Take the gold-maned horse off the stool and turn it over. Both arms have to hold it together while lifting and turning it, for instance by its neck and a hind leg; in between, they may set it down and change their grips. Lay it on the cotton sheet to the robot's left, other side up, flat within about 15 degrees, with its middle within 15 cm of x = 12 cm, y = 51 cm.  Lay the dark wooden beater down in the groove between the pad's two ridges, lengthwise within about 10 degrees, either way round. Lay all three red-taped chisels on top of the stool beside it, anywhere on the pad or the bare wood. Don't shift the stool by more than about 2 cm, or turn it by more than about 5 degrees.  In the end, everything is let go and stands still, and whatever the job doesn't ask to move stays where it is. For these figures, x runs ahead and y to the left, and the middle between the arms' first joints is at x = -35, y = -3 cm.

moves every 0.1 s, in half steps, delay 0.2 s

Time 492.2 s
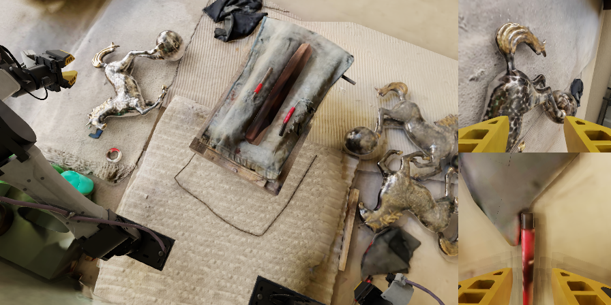C575 R603696198514597520576502435029 L379666364529558576525419553040

hold
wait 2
R498506501
R498514501
R498518501
R496522501
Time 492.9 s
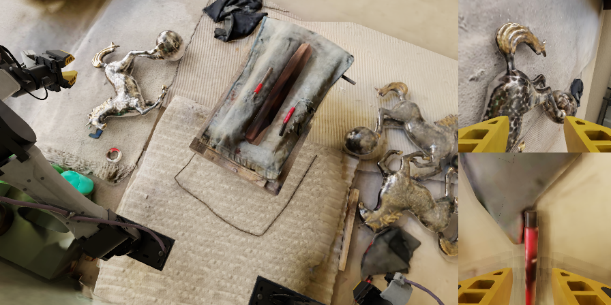C575 R603696198515597520576502435029 L379666364529558576525419553040

R490526501
R488524501
R490520503
R492516502
R492514502
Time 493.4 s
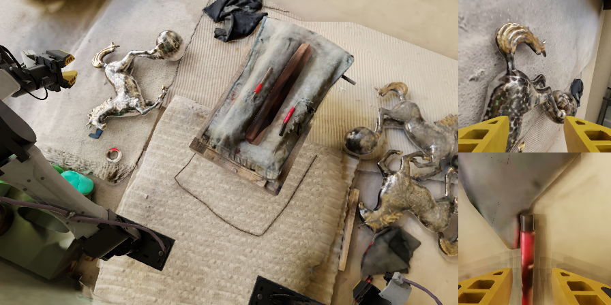C575 R603698198516597520576501435029 L379666364529558576525419553040

R492514500
R492514500
R494510500
R498506501
hold
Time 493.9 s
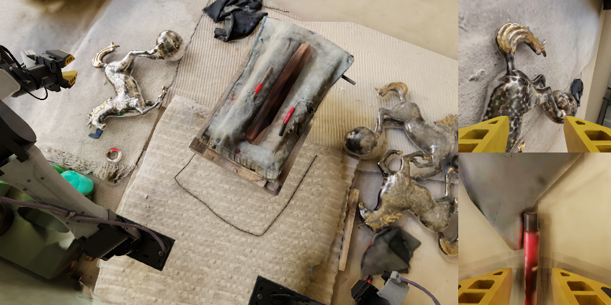C575 R602700198514597520576502436029 L379666364529558576525419553040

hold
hold
hold
R502500499502500499472
R502500499502500499472
